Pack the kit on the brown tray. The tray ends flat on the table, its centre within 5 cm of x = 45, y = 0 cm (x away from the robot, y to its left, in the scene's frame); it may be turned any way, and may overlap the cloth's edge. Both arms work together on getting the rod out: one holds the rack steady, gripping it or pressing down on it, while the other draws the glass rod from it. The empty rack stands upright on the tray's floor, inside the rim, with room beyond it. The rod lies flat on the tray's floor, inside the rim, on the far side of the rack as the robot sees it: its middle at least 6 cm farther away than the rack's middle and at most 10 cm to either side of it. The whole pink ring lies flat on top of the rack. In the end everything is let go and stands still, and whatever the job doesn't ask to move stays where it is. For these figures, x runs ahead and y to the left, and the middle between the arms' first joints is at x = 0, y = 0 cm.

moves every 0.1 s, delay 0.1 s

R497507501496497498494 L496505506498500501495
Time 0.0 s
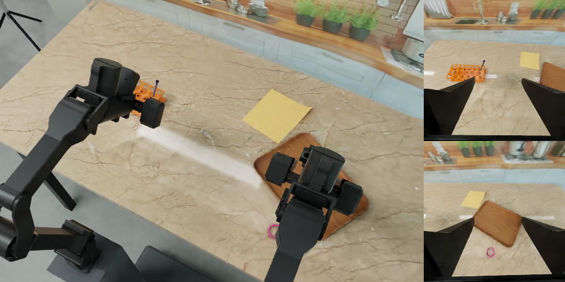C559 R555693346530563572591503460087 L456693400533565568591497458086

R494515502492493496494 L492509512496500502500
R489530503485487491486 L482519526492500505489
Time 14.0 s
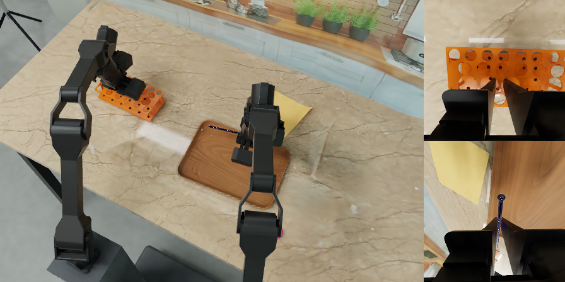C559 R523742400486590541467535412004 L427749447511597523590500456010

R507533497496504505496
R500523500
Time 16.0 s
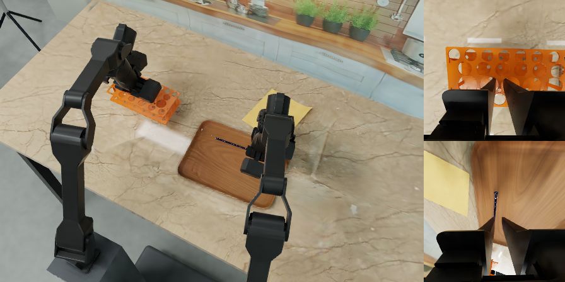C559 R527742391484592536471531409016 L444738433511597523590500456010

R510498447498466484511 L552500456500498499490
R510497450499466484505 L552501456
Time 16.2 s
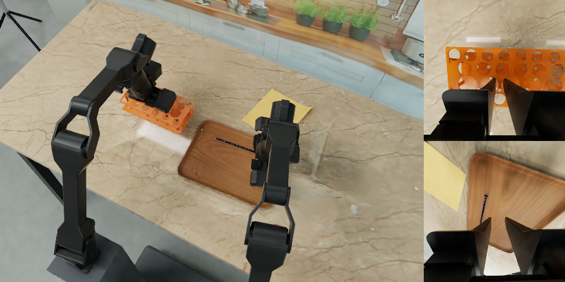C559 R529741378486594531502532405025 L457738423511597523591500458010

R509496451499466484511 L553500456500498499491
R509497452499467484507 L552499456
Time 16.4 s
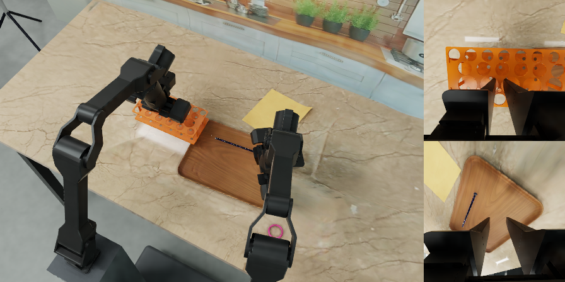C559 R530740370487595529521531407031 L466738416511597523591500458010

R509496452498467485510 L552499456500498500490
R510497452498467485505 L552500455499498500491
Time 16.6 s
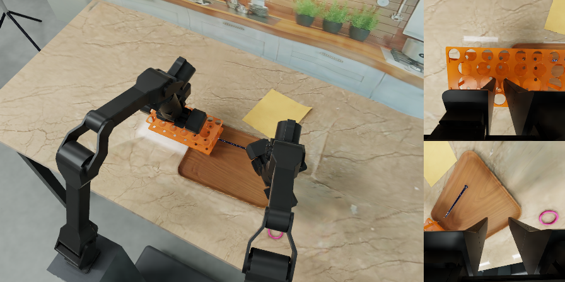C559 R532739360490596526545527415037 L476738407511597524591500459010

R510497451498466484511 L552500455
R509498450499466484507 L553500455500498499491
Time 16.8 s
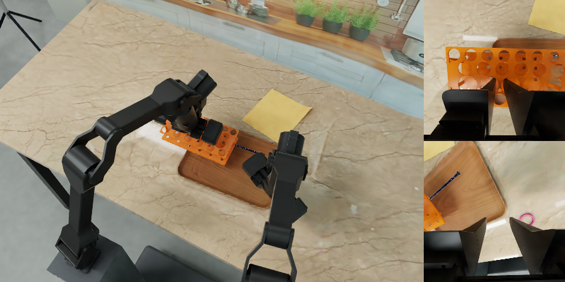C559 R535738347496597523571519432044 L490737396510597524592500460010

R510507453499468485510 L549504459
R511517457499469486505 L546509462500498499490
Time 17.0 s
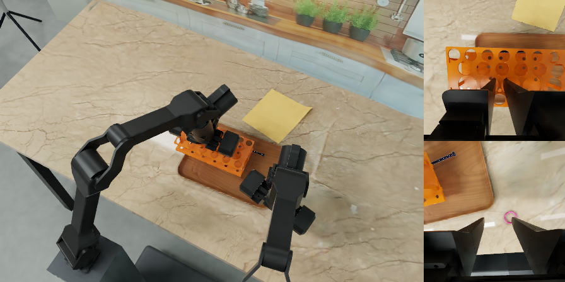C559 R537738340499598522583513446050 L498738390510597524592500461010

R508522475499481492505 L528519477
R505520492499492496500 L512526490
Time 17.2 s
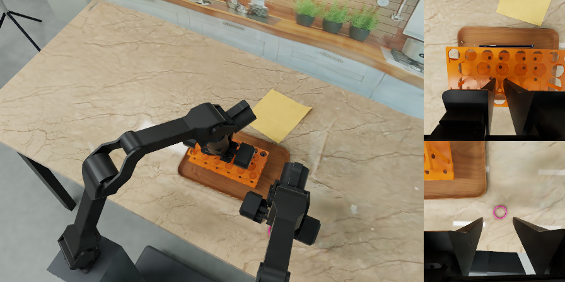C559 R540743330503598521594504467054 L508741381511596524593499463010

R502511501 L502522500
R501504500 L501513500
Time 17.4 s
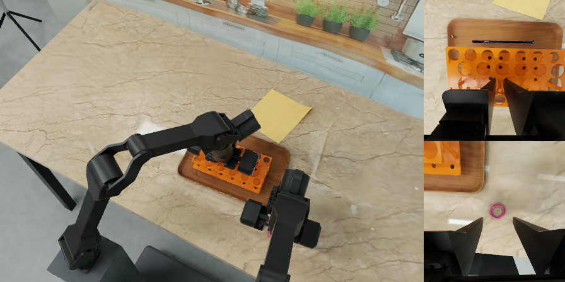C559 R540745331503598522594504466054 L508746382510596524593500463010

L500505500
hold
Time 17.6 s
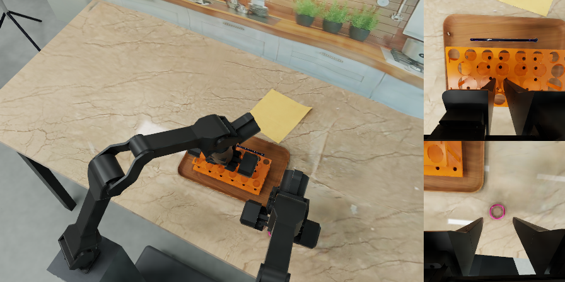C559 R540746331504598522594504467054 L508748382510596524593500463010

hold
hold
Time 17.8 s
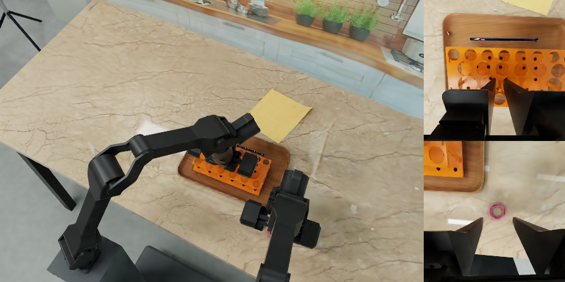C559 R540746331504598521594504467054 L508748382510596524593500463010

R501507502 L500500500500500501514
R502516503 L501500500499500500513
R502523504 L501499500500500500513
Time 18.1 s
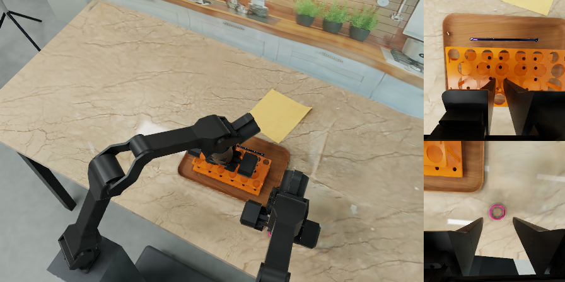C559 R540749331504598522594504467054 L508748382510596524593500463026

R502525505
R502520504 L499492497
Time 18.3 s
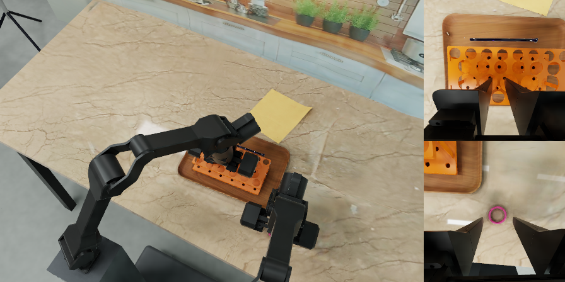C559 R541754332504598522594504467054 L508748382510596524593500463021

R501513503 L498484496
R500506501 L486474500500496500500
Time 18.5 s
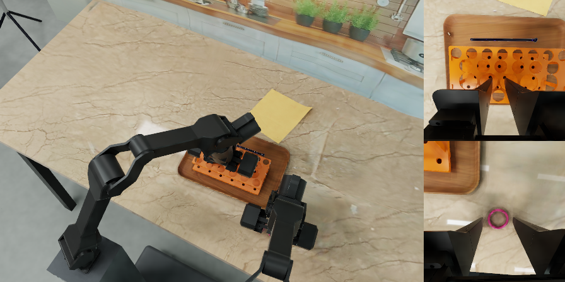C559 R541756333504598522594504467054 L508745381510597524593500462021

R500502500 L475468506499493500500
R501501500500500500474 L458475521500487500500
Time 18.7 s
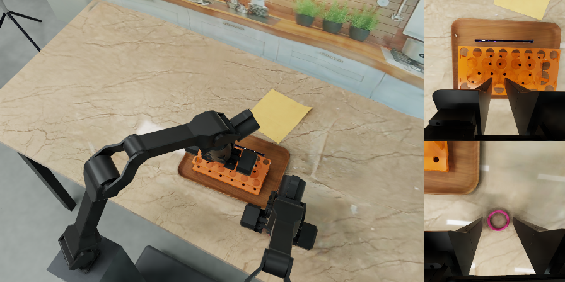C559 R541757333504598522594504467054 L505740381509597524594500465021

R500501500500500500474 L448485531500484500500
R500501500500500501486 L443492535500482500500
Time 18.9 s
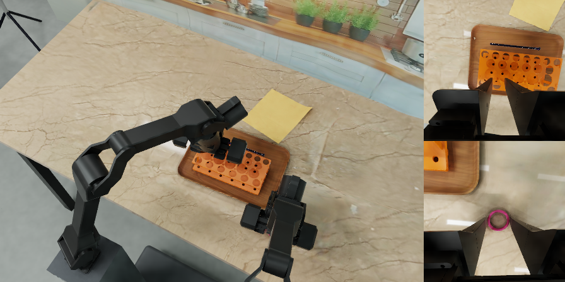C559 R541757333504598522594504467032 L496735386507597525597500474021

R500500500500500500507 L444491535500482500500
L444490534500482500500
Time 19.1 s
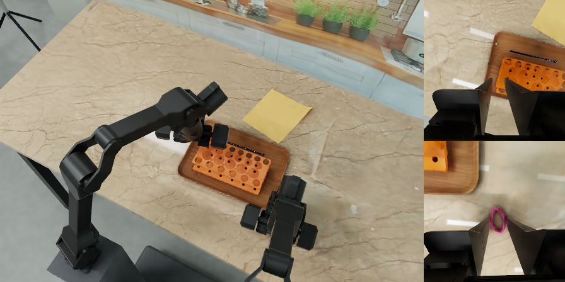C559 R541757333504598522594504467030 L484733393504596526599499487021

L443490534500482501500
L446491533499483501500
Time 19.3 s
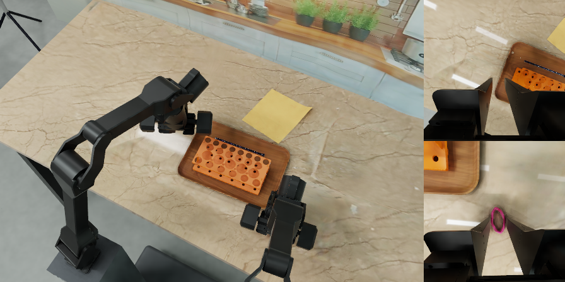C559 R541757333504598521594504467028 L472731400501596526600500500021

L450490531499484500500
L464493522500489500500
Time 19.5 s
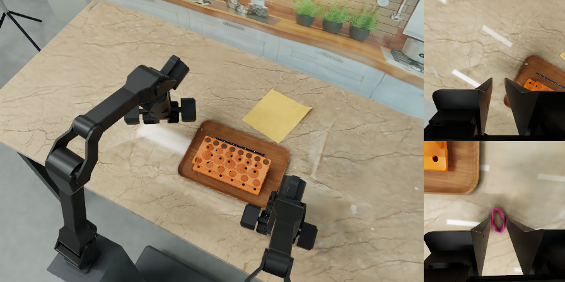C559 R541757333504598522594504467028 L461729407497597526599500512021

L477496514500493500500
L491499506
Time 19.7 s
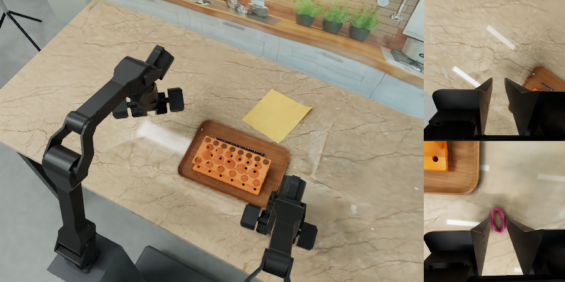C559 R541757333504598522594504467028 L454728411495596526598500520021

L497499502
hold
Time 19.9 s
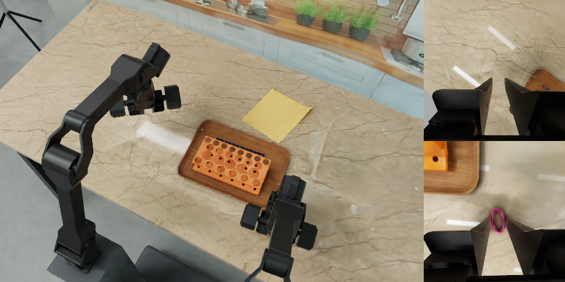C559 R541757333504598522594504467028 L453728411495597526598500521021

hold
hold
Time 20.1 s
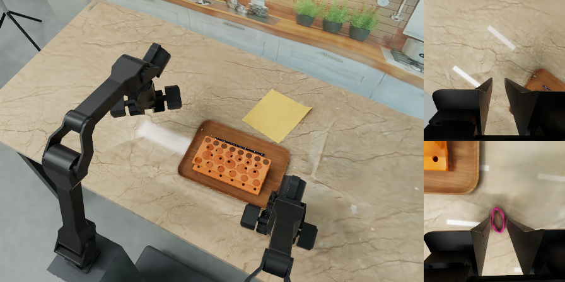C559 R541757333504598522594504467028 L453728411495597526598500521021

hold
R498491502
R497482504
R493462513
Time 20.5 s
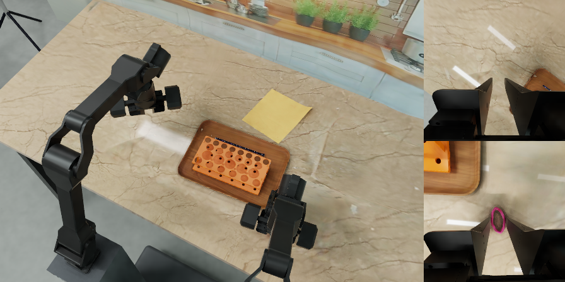C559 R540754333504598521594504467028 L453728411495597526598500521021

R489446519
R479450535
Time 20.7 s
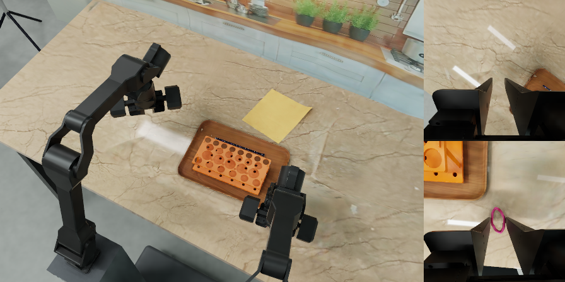C559 R539747336504598522594504467028 L453728411495597526598500521021

R472463547501500501500
R467482557
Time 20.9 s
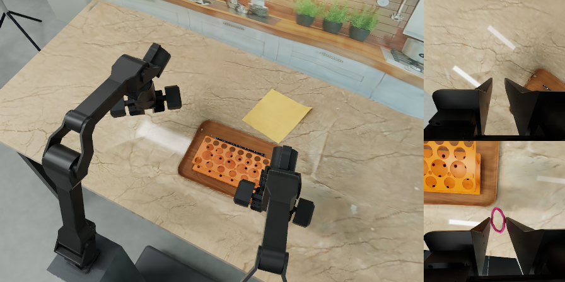C559 R532736347504597522594504467028 L453728411495597525598500521021

R466494560
R464500562
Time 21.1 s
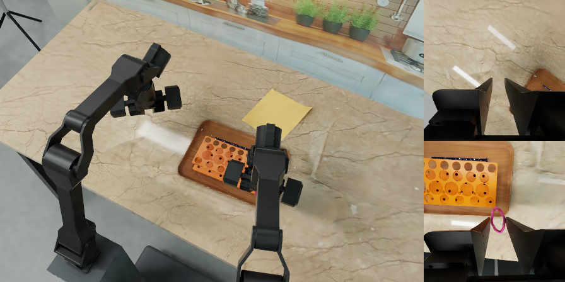C559 R527735356503597522594504467028 L453728411495597525598500521021

R464499562
R471506551
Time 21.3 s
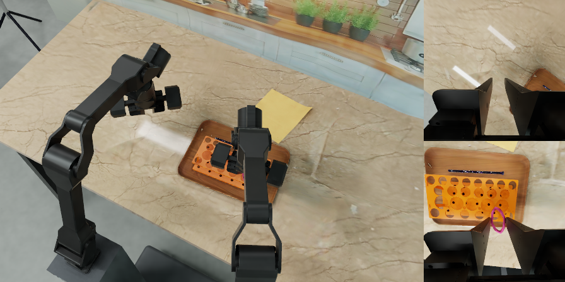C559 R520735368503597522594504467028 L453728411495597525598500521021

R477513541
R488515522
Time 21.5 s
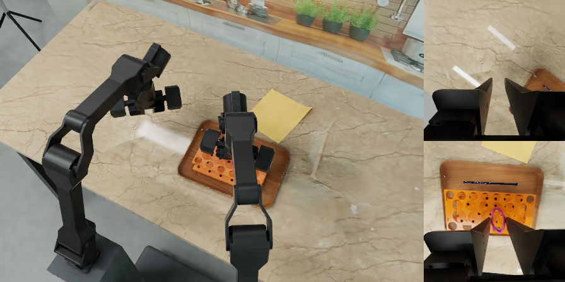C559 R514737378504597522594504467028 L453728411495597525598500521021

R496513508
R500508500
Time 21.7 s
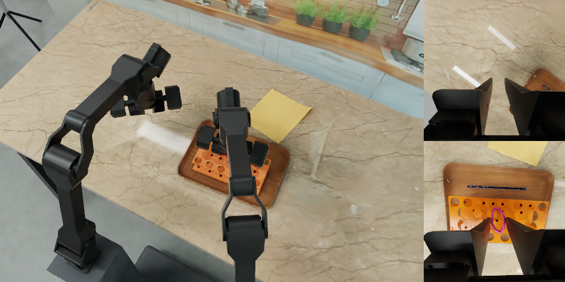C559 R512741381504598522594504467028 L453728411495597525598500521021

R500503500
hold
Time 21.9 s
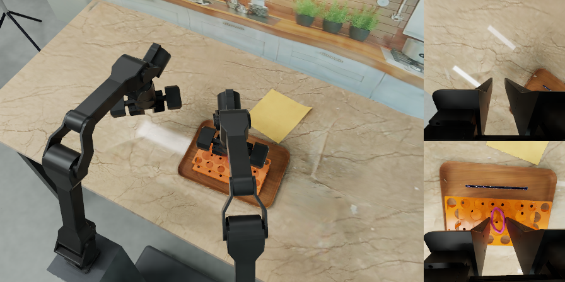C559 R512741381504598522594504467028 L453728411495597525598500521021

hold
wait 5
R500500501501500500526
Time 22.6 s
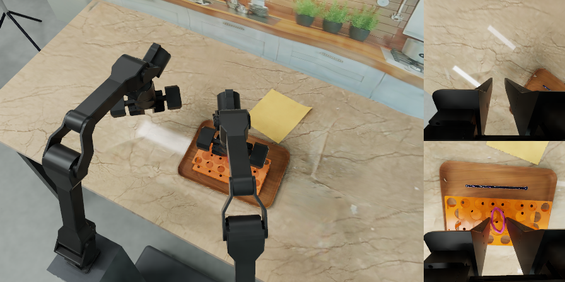C559 R512741381504598522594504467028 L453728411495597525598500521021

R500500501501500500526
R500500500500500500513
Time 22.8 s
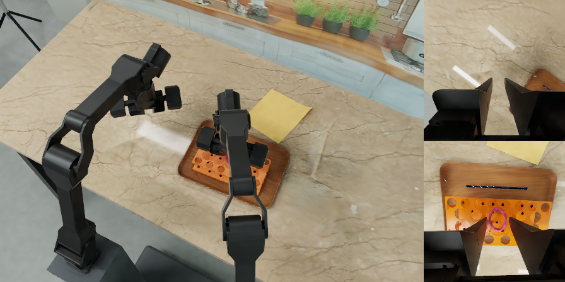C559 R512741382504597522594504467057 L453728411495597525598500521021

hold
R500493498
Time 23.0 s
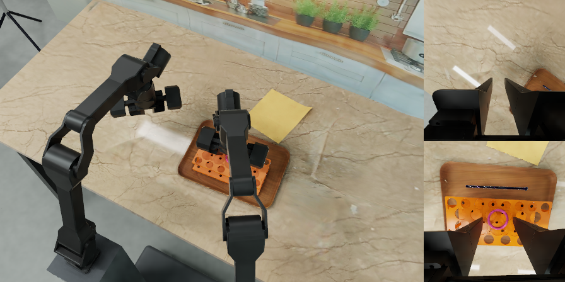C559 R512741381504597522594504467054 L453728411495597525598500521021

R499486497
R498471489
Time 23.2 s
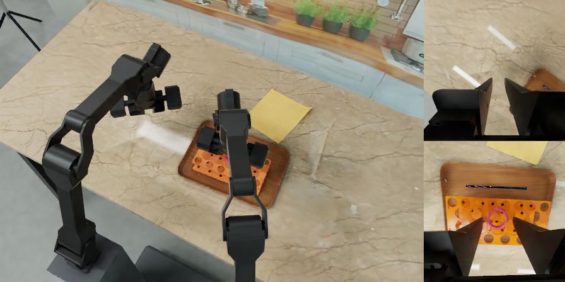C559 R512740381504597522594504467054 L453728411495597525598500521021

R498461482
R499460471
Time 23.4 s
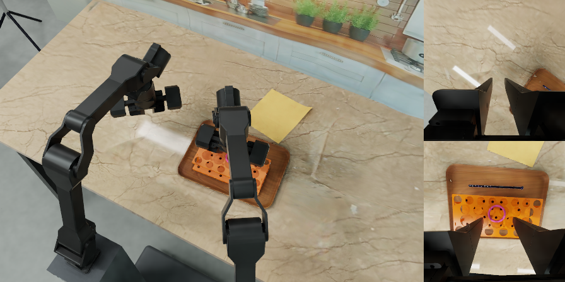C559 R511734379504597522594504467054 L453728411495597525598500521022

R501465463
R501477469
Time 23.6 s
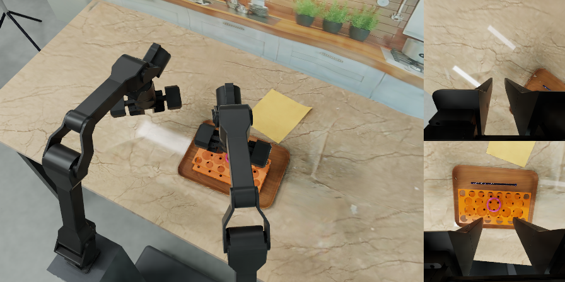C559 R511725373504597523594504467054 L453728411495597525598500521022

R500486480
R499494491
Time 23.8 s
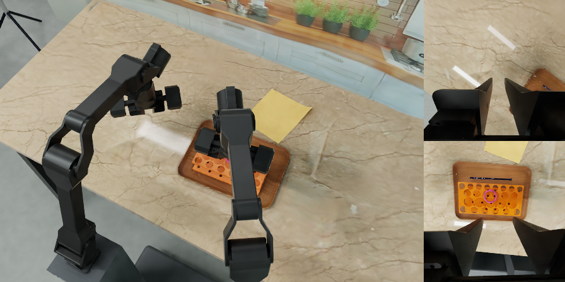C559 R512721366504597523594504467054 L453728411495597525598500521022

R500498497
hold
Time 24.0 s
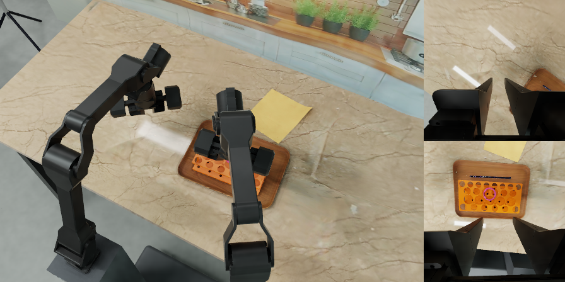C559 R512720366504597523594504467054 L453728411495597525598500521022

hold
hold
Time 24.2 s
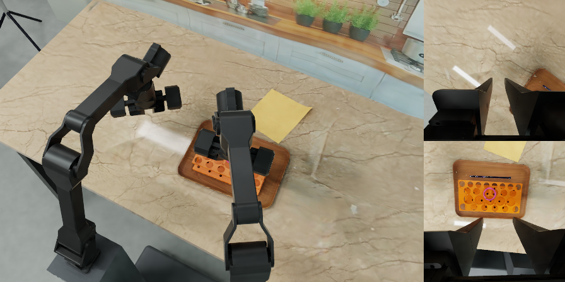C559 R512720366504597522594504467054 L453728411495597525598500521022

hold
hold
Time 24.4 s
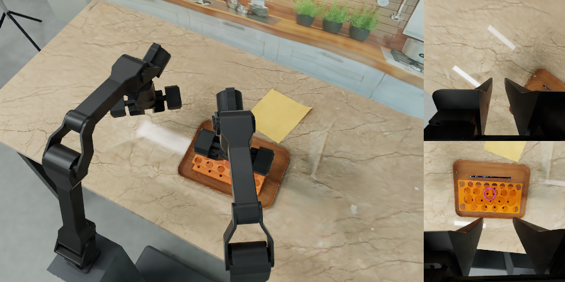C559 R512720366504597522594504467054 L453728411495597525598500521022

hold
hold
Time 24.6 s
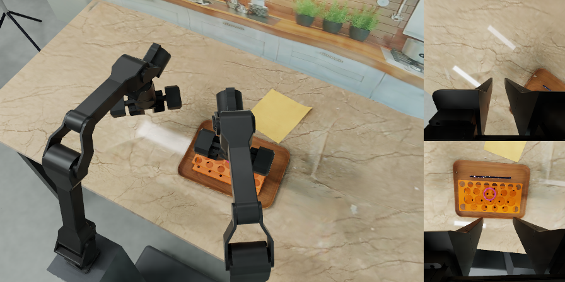C559 R512720366504597523594504467054 L453728411495597525598500521022

hold
hold
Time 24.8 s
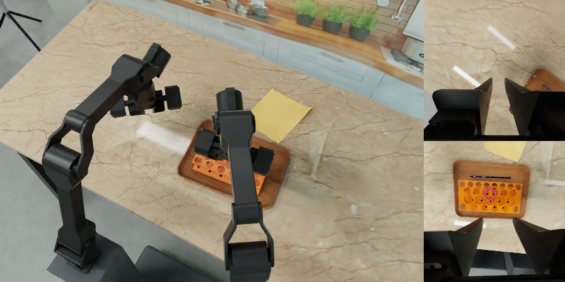C559 R512720366504597523594504467054 L453728411495597525598500521022

hold
hold
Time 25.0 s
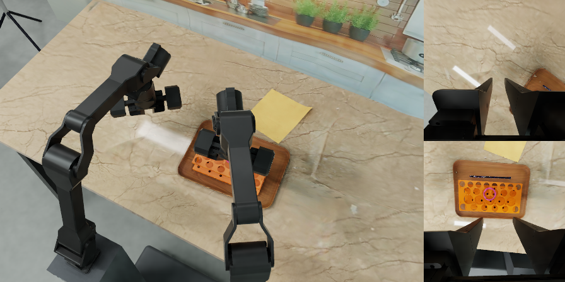C559 R512720366504597523594504467054 L453728411495597525598500521022

hold
hold
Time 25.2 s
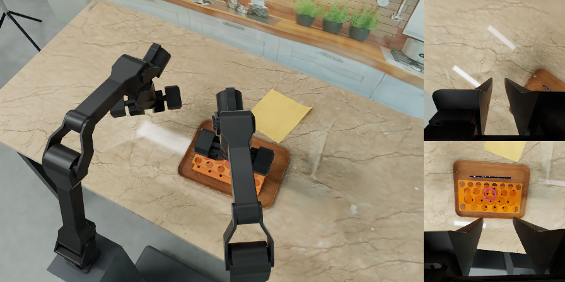C559 R512720366504597523594504467054 L453728411495597525598500521022

done
